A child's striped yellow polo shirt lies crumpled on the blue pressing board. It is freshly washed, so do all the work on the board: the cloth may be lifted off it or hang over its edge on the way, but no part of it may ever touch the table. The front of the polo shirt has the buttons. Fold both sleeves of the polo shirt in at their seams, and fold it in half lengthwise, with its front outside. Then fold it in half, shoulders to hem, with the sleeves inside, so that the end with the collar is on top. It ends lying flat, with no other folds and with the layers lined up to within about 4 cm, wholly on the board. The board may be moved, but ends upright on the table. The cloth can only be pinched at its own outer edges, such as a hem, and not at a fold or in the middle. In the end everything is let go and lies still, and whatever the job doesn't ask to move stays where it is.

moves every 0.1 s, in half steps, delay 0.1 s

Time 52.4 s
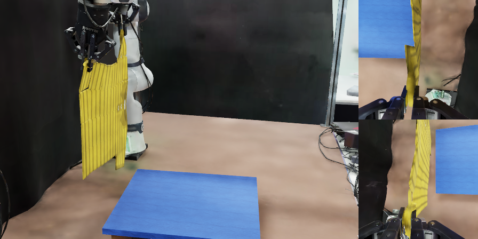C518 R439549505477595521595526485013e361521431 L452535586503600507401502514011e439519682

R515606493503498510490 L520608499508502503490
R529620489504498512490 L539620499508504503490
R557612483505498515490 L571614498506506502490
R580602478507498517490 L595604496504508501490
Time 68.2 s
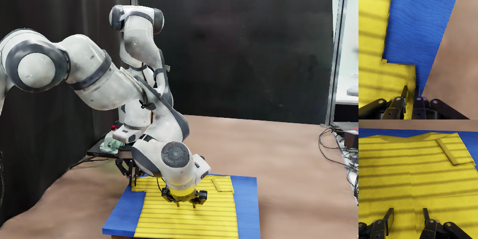C518 R505664530509577564599500485047e420534459 L458664565490599499402490484011e456528661

L501504498499500497488
L502504501501500498488
L502504501
L503504503
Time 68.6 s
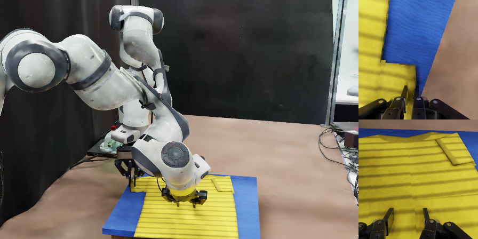C518 R505664530509577564599500485047e420534459 L457664564491600499402491484011e456528661

L501504503
L501504503
L501504503
L502504501
L504486501502500505490
L504468501507502509490
L513434500511502527490
L523402500513504545490
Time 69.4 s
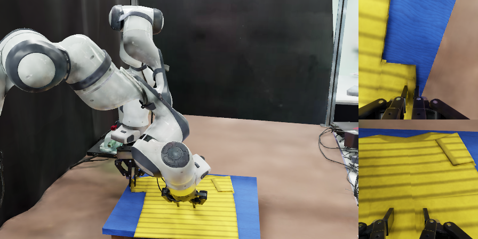C518 R505664530509577564599500485047e420534459 L458664564492600499402492484011e456528661

L542388496510508565490
L555384494506512579490
L569406491502514584490
L576428483498516587490
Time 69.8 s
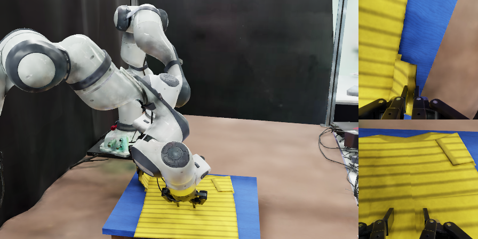C518 R505664530509577564599500485047e420534459 L466651566466594508407468482011e462530662

L579458475495518579490
L581478470492518574490
L567500467489518564490
L555510465486518557490
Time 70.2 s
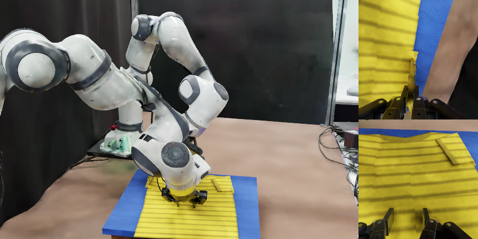C518 R505664530509577564599500485047e420534459 L480647568441580512420443484011e477538658

L536518466483518547490
L522518468482516538490
L510500474483512528523
L504482478486510521523
